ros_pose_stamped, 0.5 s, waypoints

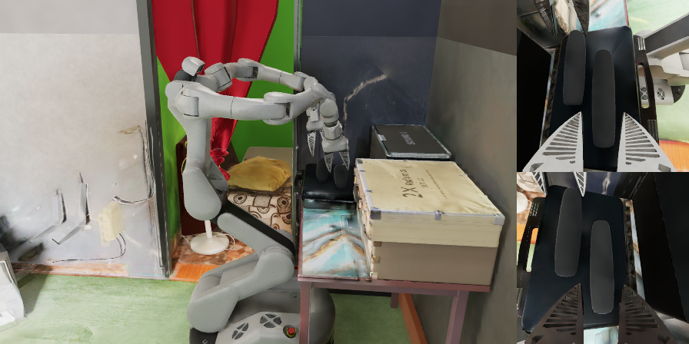R 327 133 170, 20 34 -92, 98 -3 21, 66. L 253 340 170, 17 -35 -92, -98 4 -20, 66. Base. Camera 179 -1789 840, -10 93 -34, 99 11 0
right_pose: {position: {x: 0.3270, y: 0.1332, z: 0.1700}, orientation: {x: -0.691, y: -0.694, z: -0.197, w: 0.049}}
right_gripper: {position: 0.0664}
left_pose: {position: {x: 0.2531, y: 0.3402, z: 0.1700}, orientation: {x: 0.666, y: -0.719, z: 0.190, w: 0.056}}
left_gripper: {position: 0.0664}
base: {forward: 0.0000, left: 0.0000, turn_left: 0.000}

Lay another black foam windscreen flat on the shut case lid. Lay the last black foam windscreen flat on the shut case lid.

right_pose: {position: {x: 0.3256, y: 0.1302, z: 0.1838}, orientation: {x: -0.691, y: -0.694, z: -0.197, w: 0.048}}
right_gripper: {position: 0.0681}
left_pose: {position: {x: 0.2521, y: 0.3422, z: 0.1835}, orientation: {x: 0.667, y: -0.718, z: 0.192, w: 0.054}}
left_gripper: {position: 0.0676}
